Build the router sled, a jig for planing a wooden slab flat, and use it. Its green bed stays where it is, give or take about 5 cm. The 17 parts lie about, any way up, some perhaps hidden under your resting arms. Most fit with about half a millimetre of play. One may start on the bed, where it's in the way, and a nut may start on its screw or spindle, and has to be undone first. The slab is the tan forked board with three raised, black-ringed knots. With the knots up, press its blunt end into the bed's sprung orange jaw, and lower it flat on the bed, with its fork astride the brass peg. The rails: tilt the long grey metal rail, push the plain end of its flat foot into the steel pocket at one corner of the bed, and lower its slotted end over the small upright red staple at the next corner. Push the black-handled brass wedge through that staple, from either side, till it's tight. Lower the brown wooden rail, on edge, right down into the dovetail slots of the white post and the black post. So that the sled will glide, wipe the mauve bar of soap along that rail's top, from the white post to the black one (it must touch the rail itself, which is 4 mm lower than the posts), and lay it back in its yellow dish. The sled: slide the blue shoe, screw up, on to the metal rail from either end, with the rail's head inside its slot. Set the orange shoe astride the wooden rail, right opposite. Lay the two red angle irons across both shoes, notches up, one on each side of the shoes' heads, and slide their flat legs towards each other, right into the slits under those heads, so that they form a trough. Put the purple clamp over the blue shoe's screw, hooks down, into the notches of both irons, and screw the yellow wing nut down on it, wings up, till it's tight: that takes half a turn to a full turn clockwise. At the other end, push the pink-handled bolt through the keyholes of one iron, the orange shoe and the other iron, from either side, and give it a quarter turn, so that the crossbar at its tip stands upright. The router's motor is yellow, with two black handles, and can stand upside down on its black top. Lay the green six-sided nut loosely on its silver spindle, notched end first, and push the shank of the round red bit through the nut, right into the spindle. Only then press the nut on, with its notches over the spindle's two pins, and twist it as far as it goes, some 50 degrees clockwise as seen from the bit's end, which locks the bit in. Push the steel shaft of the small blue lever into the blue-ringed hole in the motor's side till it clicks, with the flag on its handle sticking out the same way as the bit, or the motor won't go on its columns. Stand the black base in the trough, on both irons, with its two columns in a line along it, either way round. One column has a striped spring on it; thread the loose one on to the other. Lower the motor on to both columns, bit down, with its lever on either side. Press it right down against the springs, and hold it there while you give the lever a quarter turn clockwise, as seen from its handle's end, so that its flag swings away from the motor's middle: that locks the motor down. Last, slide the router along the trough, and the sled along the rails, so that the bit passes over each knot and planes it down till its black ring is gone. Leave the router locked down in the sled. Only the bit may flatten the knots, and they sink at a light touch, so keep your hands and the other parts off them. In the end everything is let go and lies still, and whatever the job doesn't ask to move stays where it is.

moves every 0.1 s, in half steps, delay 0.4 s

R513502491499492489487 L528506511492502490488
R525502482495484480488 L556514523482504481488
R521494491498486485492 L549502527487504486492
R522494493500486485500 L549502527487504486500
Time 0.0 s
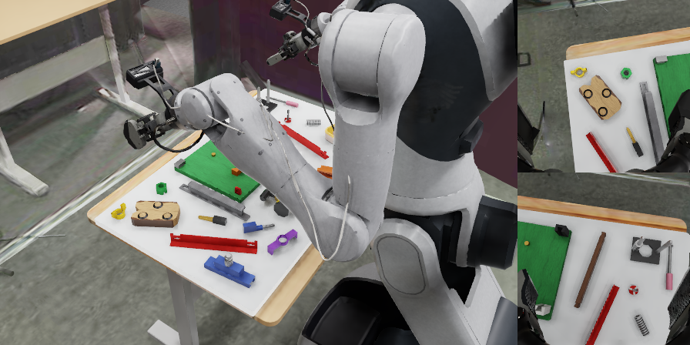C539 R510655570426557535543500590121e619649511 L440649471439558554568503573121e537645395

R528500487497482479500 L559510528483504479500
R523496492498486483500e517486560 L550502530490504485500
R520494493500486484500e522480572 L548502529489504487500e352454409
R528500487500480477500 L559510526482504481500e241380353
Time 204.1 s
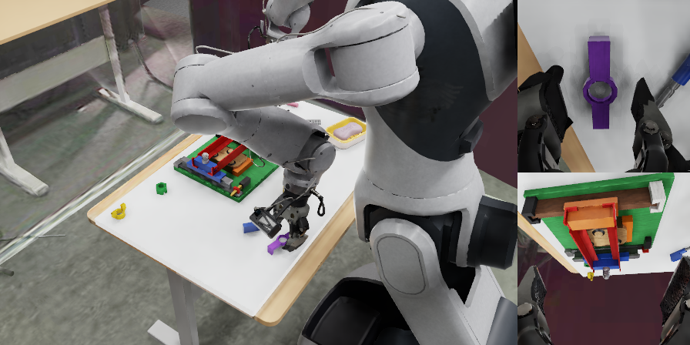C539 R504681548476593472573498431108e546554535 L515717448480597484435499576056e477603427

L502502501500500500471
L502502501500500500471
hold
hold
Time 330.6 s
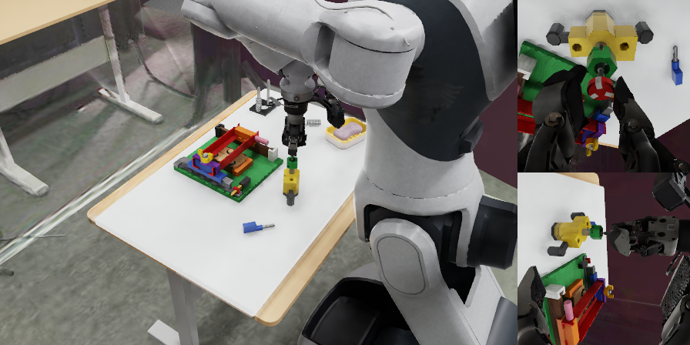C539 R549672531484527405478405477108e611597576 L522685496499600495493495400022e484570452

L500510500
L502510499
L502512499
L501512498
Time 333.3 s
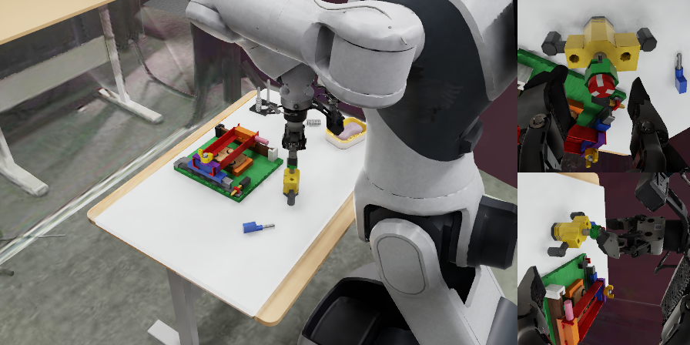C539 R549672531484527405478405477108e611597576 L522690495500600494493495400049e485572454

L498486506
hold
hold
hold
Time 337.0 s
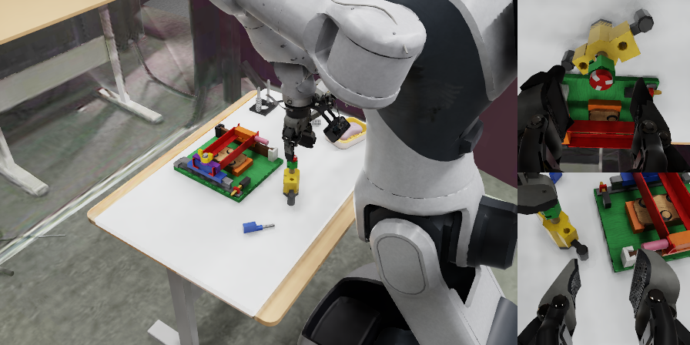C539 R527680528430543443436500577046e624594575 L524686494502600499446500416054e489561456

R475502491487522472500
R477504492489520472500
R477502492488520474500
R481502495488522474500
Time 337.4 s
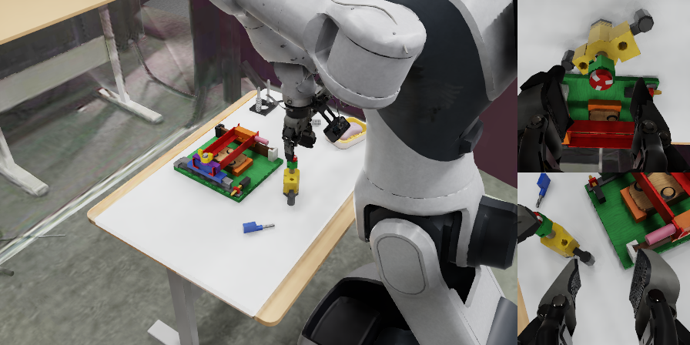C539 R523682527431553450453521586046e623595575 L524686494502600499446500416054e489561456

R485504496489522472500
R486504496489522472500
R486502498489522472500
R488504499489520472500
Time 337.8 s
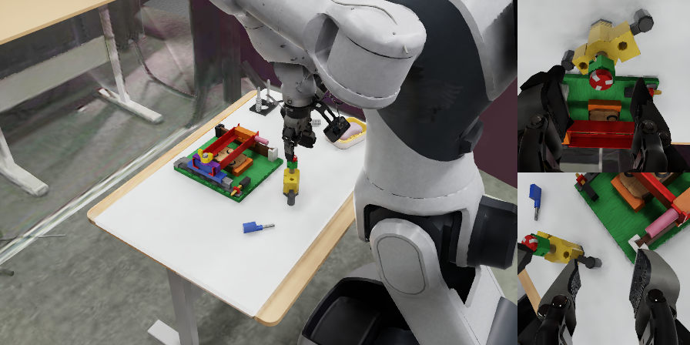C539 R519684526436563456474536590046e619595575 L524686494502600499446500416054e489561456

R490504499489522472500e482514497
R491504502489524472500e484516498
R494506498486524474500
R496506499486522474500
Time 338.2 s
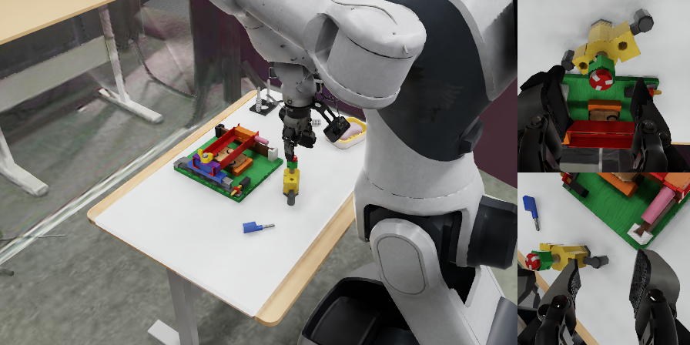C539 R517685527443573461499547588046e615596576 L524686494502600499446500416054e489561456

R498506499487524472500
R497506497488524474500
R497506497488524474500
R499506496486524474500
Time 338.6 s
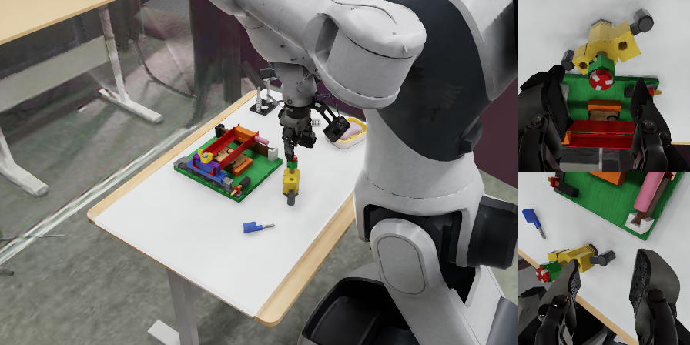C539 R517687527453580463524552582046e611598576 L524686494502600499446500416054e489561456

R499506496486526474500
R500508494488526474500
R500510492488526476500
R501512490488526476500
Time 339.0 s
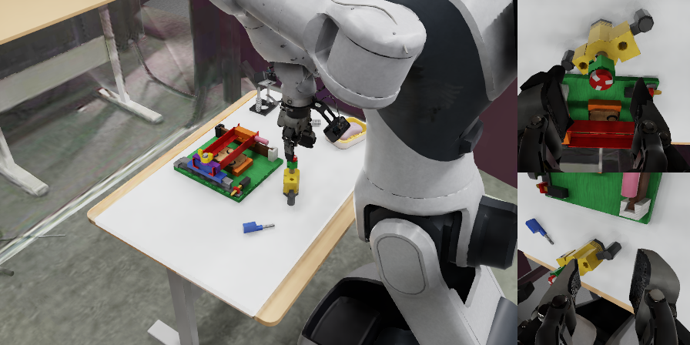C539 R517688527463585463549551571046e607600575 L524686494502600499446500416054e489561456

R501516488486526474500
R502518486488526474500
R502520484488528474500
R505524481488528474500
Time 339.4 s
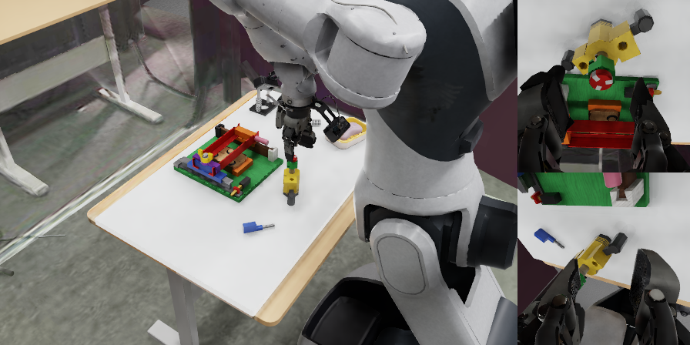C539 R518690526473588462570545555046e604602574 L524686494502600499446500416054e489561456

R506526479488528474500
R507530475490526475500
R507532473490526475500e476518488
R510532471490526475500e476512490
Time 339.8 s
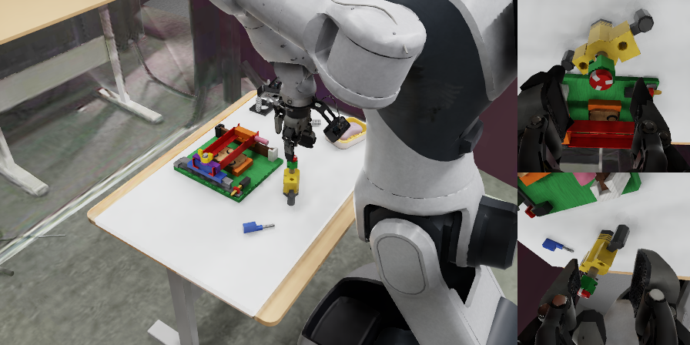C539 R519693524482589459587534535046e600607572 L524686494502600499446500416054e489561456

R509530480495520478500
R507526481496516482500
R505520481495514486500
R504516485496510491500
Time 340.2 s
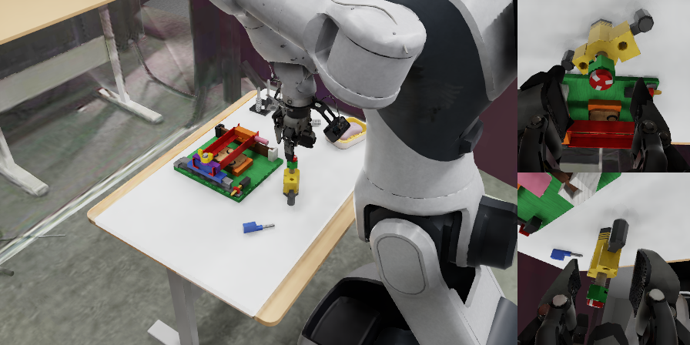C539 R521699519490588455597518514046e597612569 L524686494502600499446500416054e489561456

R506514485496508491500e479486503
R505512487496508491500e474480506
R503512497502506492500
R502512494500506494500
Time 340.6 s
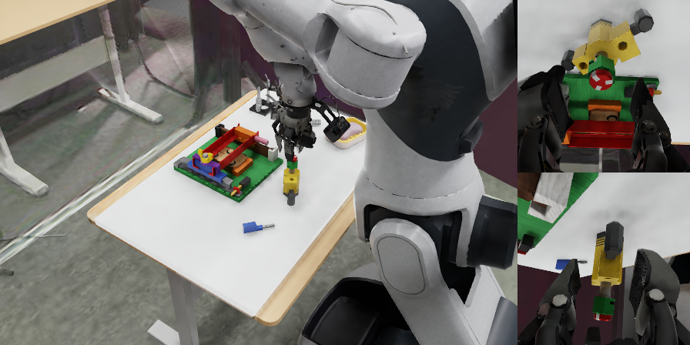C539 R522703516495588453600507502046e594614568 L524686494502600499446500416054e489561456

R503510488498506493500
R504508493e482486504
R501504496e484482504
R501502504
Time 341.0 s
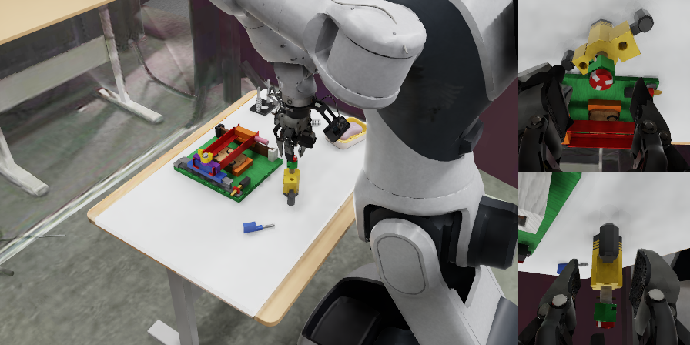C539 R523705514497587451600501497046e591612568 L524686494502600499446500416054e489561456

hold
hold
hold
hold
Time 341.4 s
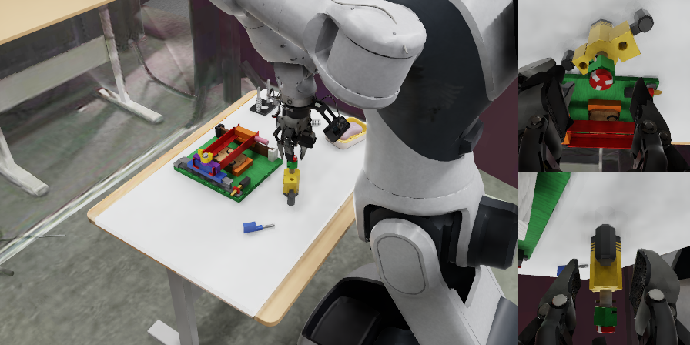C539 R523706513498587451600499495046e589611568 L524686494502600499446500416054e489561456

R500510494
R499518489
R501522488
R501520488e476488498
R501516490e473482499
R501512496
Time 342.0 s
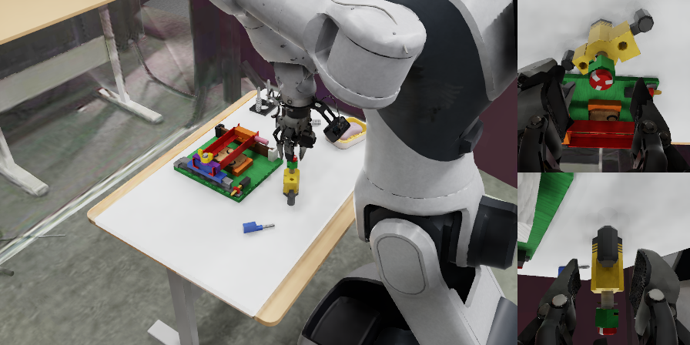C539 R523707512498587451600499494046e588611568 L524686494502600499446500416054e489561456

R499512496
R500514494
R502512494e482490497
R501506496500500500460e484488500
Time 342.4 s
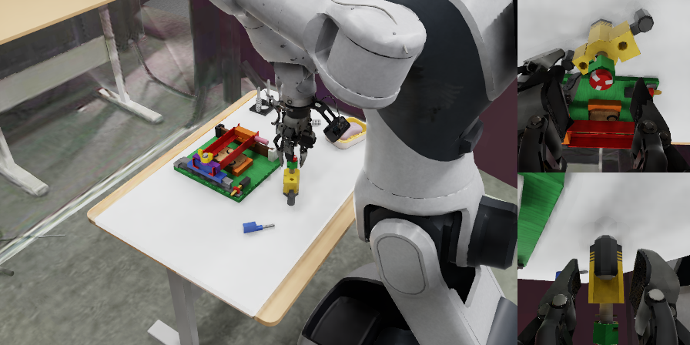C539 R523711510498587451600499494046e584610567 L524686494502600499446500416054e489561456

R499502502502498501460
R498500499500500500466
R501500498500500500479
R500500500500500500479
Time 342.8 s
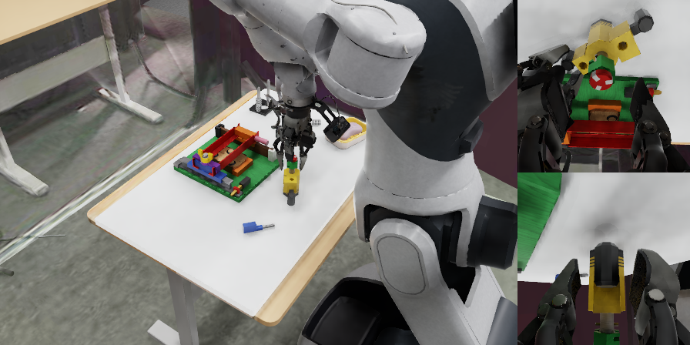C539 R523713509498587450600499494040e582610566 L524686494502600499446500416054e489561456

R500500500500500500479
hold
hold
hold
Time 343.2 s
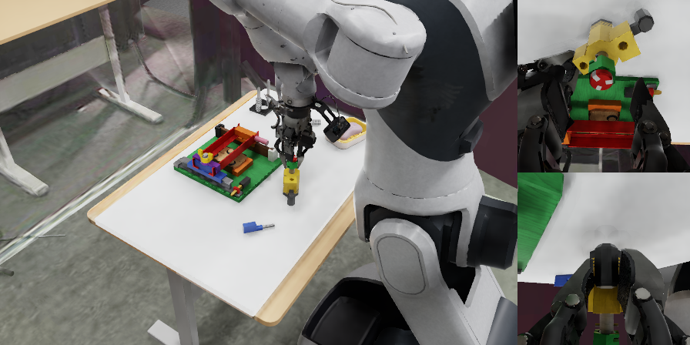C539 R523713509498587451600499494021e582609566 L524686494502600499446500416054e489561457

hold
L495516503
L488530505501498498500
L491526502
L496522501
L498524501
L498520499
L501516498
L502514499
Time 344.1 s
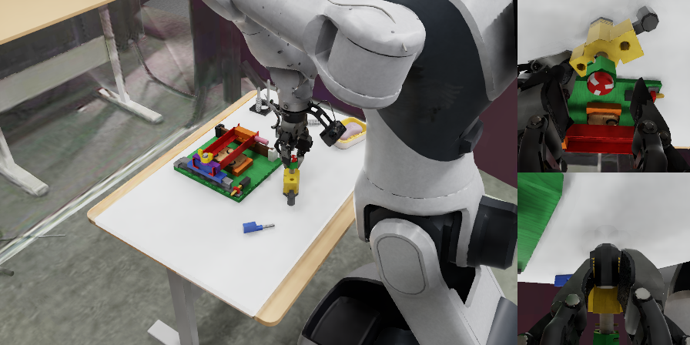C539 R523713509498587451600499494021e582609566 L522690495503600499447501416054e489564457

L503516497
L502516499
L500516500e493522496
L500516500e493524494
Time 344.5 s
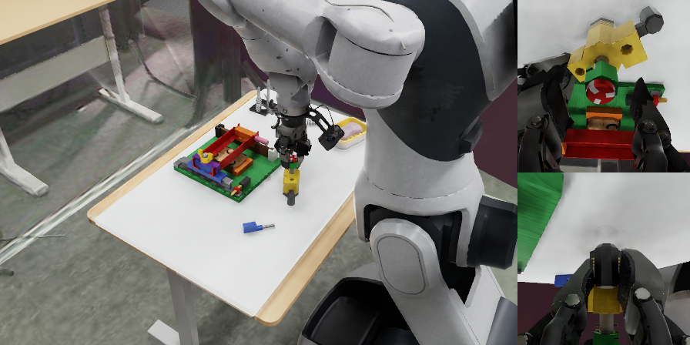C539 R523713509498587451600499494021e582609566 L522693496503600499447501415054e489567458

L504510499
L504504499500500500460
L502502501500500500460
L502500501500500500460
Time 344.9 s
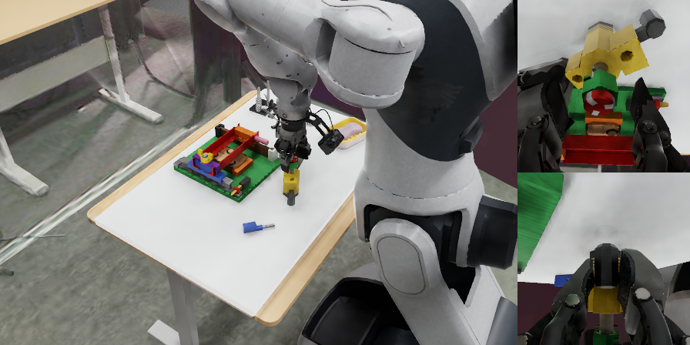C539 R523713509498587451600499494022e582609566 L522696495503600499446501416054e489570458

L502500501500500500470
L502500501500500500470
L502500501500500500470
hold
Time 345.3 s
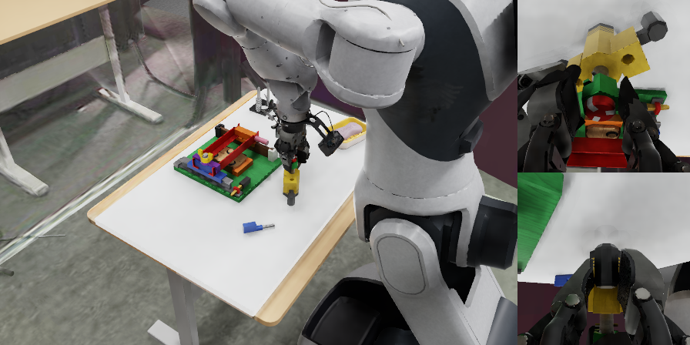C539 R523713509498587451600499494022e582609566 L522697495503600499446501416030e488571458

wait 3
L502504501
L500510500499500502490
L500512500501502504490
L500512500
L500512500499502504490
L500512500
L500508500
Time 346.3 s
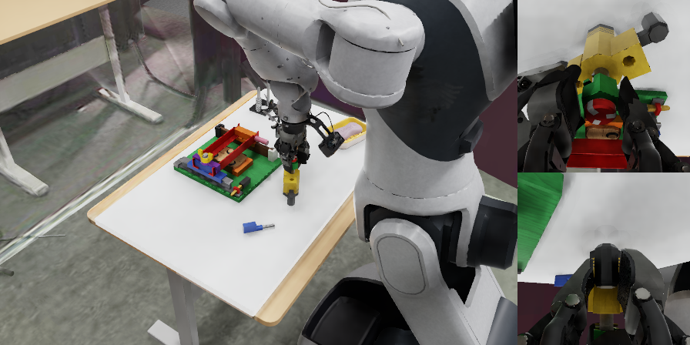C539 R523713509498587451600499494022e582609566 L522698496502600499446500416030e489572458

hold
hold
hold
L500502500500512500490
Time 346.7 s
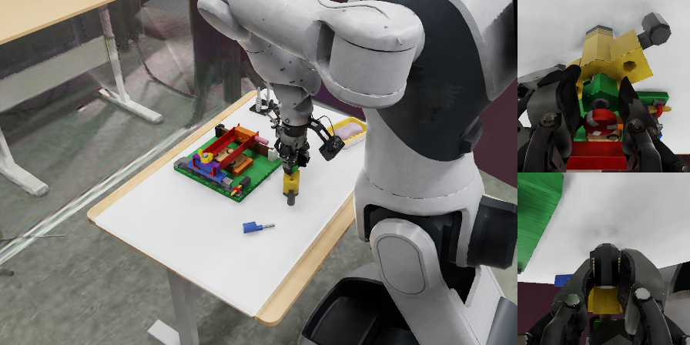C539 R523713509498587451600499494022e582609566 L522700496499600499445499416030e490574459

L500500500500526500490
L500500500500532500490
L500500500500532500490
L499500502500532500490e500500500
L499500502500532500490e497504497
L502500501501530498490
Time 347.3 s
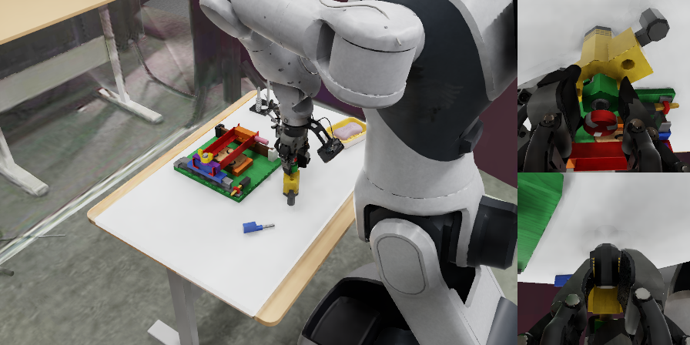C539 R523713509498587451600499494022e582609566 L522700496499600498436498423030e491573460

L500500500500530500490
L499500502502532501490
L499500502502532501490e497502497
L500500500500532500490e491506494
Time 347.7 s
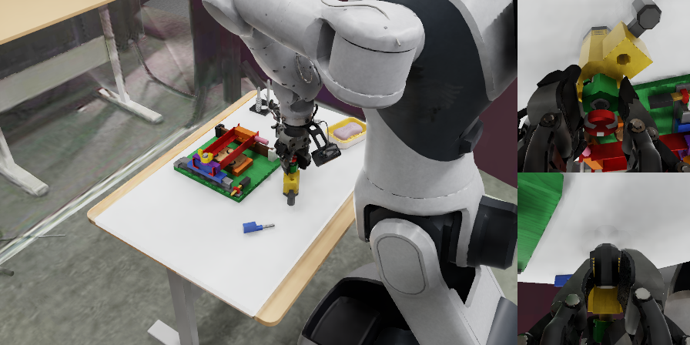C539 R523713509498587451600499494022e582609566 L522700496499600498420498440030e492572461

L502500501501530498490
L502500501501530498490
L499500502500532500490
L499500502500532500490e497504497
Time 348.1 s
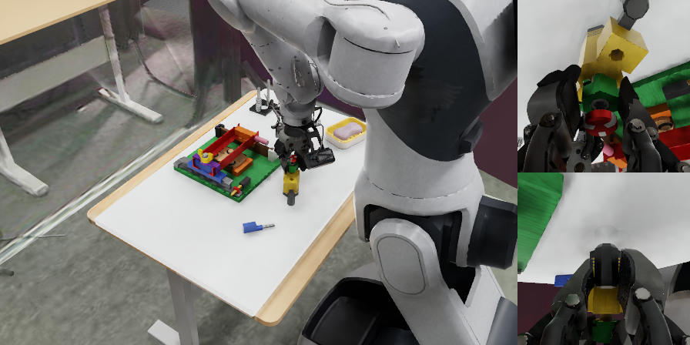C539 R523713509498587451600499494022e582609566 L522700496498600499408498460030e494570462

L500500500502532501490e491508494
L502500501502530499490
L502500501500532500490
L500500500500500500490
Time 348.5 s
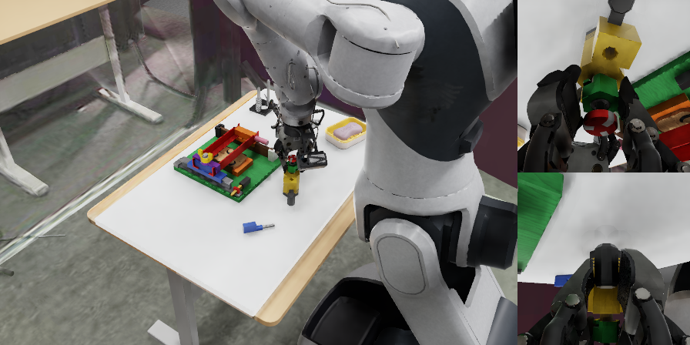C539 R523713509498587451600499494022e582609566 L522700496499600499402498481030e495569463

L500500500500500500490
L500500500501506498490
hold
hold
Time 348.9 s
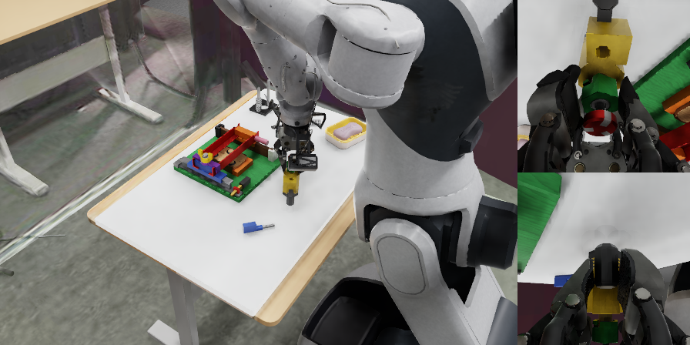C539 R523713509498587451600499494022e582609566 L522700496499600500400499499031e495569463

hold
R498500499500500500520 L500500500500502500525
R498500499500500500520 L500500500500502500525
R500500500500500500517 L500500500500500500521
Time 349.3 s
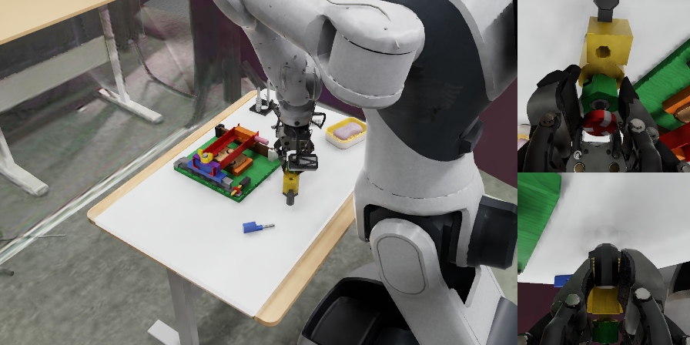C539 R523713509498587451600499494022e582609566 L522700496499600500400499499030e495569463

L498500499499500502506
hold
hold
hold
R504486509 L496480499
